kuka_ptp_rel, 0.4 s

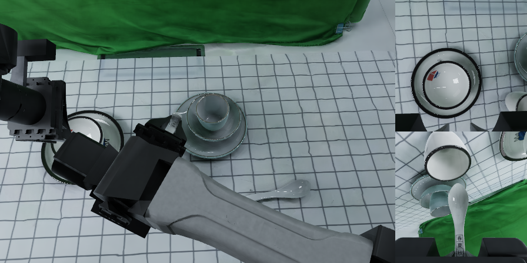R joints 62 126 121 -70 42 -93, 348 54 210, 69 -13 -71, 42 88 24, 14. L joints -1 97 88 -61 8 0, 347 268 156, 35 -14 -93, -6 -99 13, 30. Camera 93 19 676, 45 -1 -89, -2 -100 0

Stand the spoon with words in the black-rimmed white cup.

R: PTP_REL {A1 1.90, A2 0.03, A3 -1.38, A4 0.45, A5 1.29, A6 -4.25}
R: GRIP(0.0)
L: GRIP(29.9)
